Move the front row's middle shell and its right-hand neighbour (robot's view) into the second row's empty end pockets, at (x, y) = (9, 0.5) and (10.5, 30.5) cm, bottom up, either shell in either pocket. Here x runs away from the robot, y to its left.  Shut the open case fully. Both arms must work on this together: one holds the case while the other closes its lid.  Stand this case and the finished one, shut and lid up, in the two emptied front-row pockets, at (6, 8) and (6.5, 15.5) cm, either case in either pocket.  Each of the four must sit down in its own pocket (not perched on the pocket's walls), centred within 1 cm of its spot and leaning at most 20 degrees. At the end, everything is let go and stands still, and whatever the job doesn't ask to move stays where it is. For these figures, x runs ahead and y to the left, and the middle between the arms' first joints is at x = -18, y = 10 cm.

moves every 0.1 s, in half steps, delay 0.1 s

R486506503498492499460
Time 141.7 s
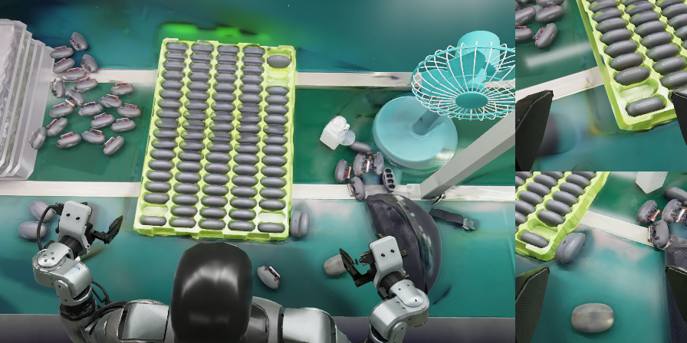C570 R557726289468558575593505537082e558722226 L419728307528559576594501465082e417727246

R474512507495486496460
R455520513492476493460
R441526516488468491479
R429532518486462491492e525476518
R423536518485458490500e529472526
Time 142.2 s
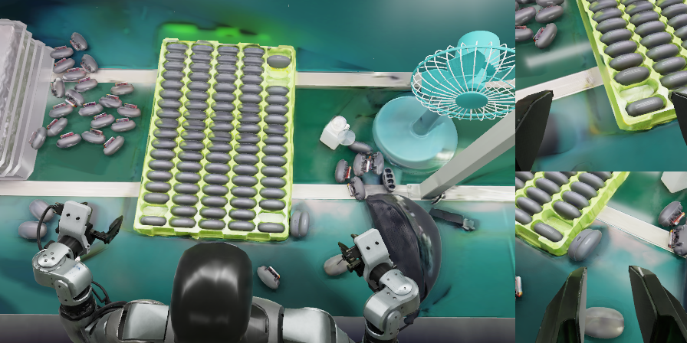C570 R550730291460563566587504549028e559722229 L419728307528559576594501465082e417727246

R415536517484454492500
R415538517483456494500
R418540514484456492500
R420544513482458491500
R422544514480458490500
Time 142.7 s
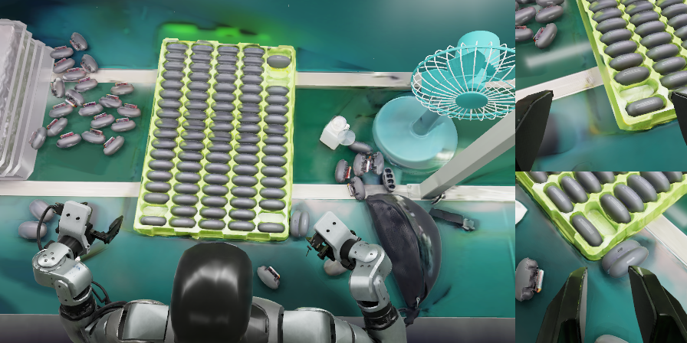C570 R532737296446572543566505575028e565717241 L419728307528559576594501465082e417727246

R423544512480458490500
R424548510479458488500
R426548511479458488500e483480592
R427546511481458489500e472482592
R428548510479458488500
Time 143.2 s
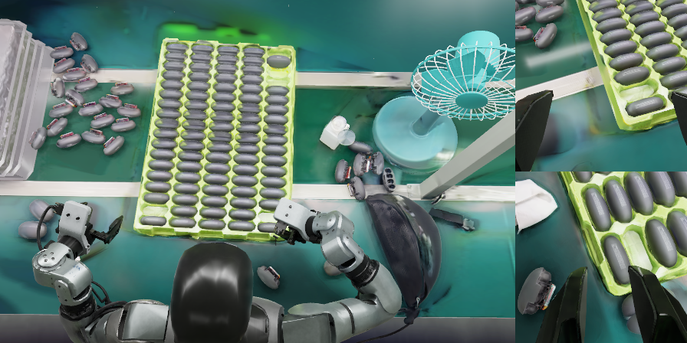C570 R516743301442579518541509591028e564715260 L419728307528559576594501465082e417727246

R427546511481458489500
R432546515483460487500
R441546514487468489500
R449544515493476491500
R465534515498488495500
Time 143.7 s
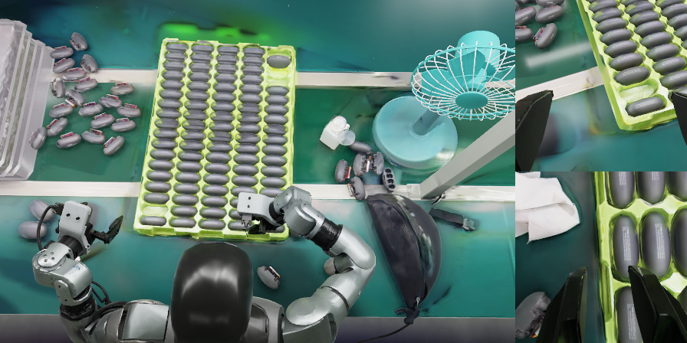C570 R498754303447584487510522597028e551714278 L419728307528559576594501465082e417727246

R474524514501494496500
R487508512
R493496514506498500500
R495490513508498501500
R495488513508500501500
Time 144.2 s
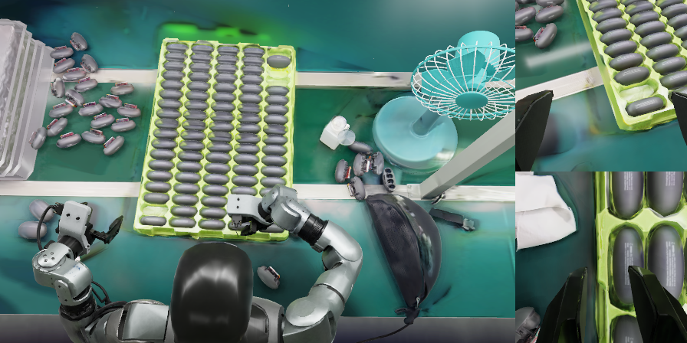C570 R494760303449584482507525597028e546716281 L419728307528559576594501465082e417727246

R496488511506500500500
R494488511
R495488509
R496492505
R499494504
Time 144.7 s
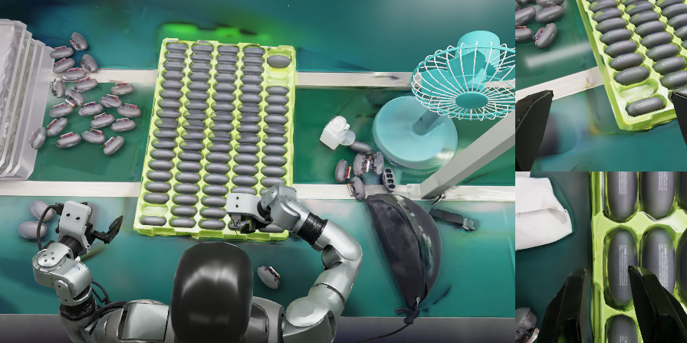C570 R494759304450585484507523597028e546715282 L419728307528559576594501465082e417727246

R499496504
hold
hold
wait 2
R499508502499498502500
R499514504501496503500
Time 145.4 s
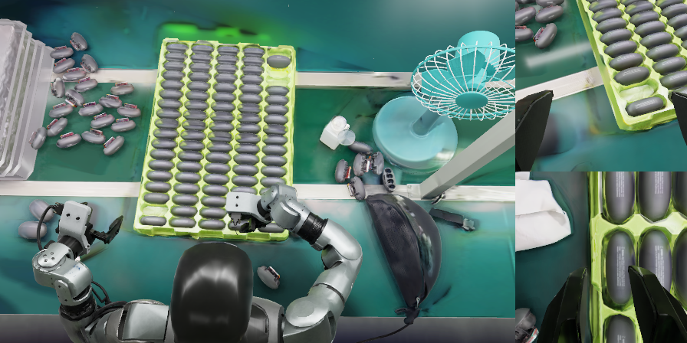C570 R493759305449585484507522597028e546715282 L419728307528559576594501465082e417727246

R499520504500494500500
R499526497
R500526496
R501524496
R502524494
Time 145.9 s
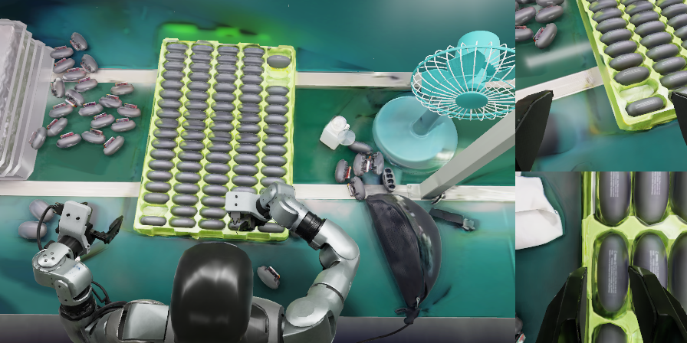C570 R493762306449584484504521598028e545716282 L419728307528559576594501465082e417727246

R501524496
R501522496
R502522494
R502520494
R504520495
